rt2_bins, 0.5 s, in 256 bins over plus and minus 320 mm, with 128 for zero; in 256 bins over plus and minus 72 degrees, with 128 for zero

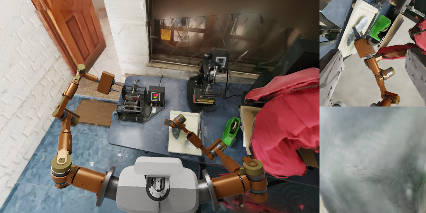R 501 -124 70, 49 -14 -86, -28 -96 1, 68. L 662 317 303, -10 -91 -40, 45 -40 80, 41. Camera -140 -3 1265, 56 1 -83, 4 -100 1

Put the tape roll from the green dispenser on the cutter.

0 128 128 137 128 128 128 50 128 128 128 128 128 128 127
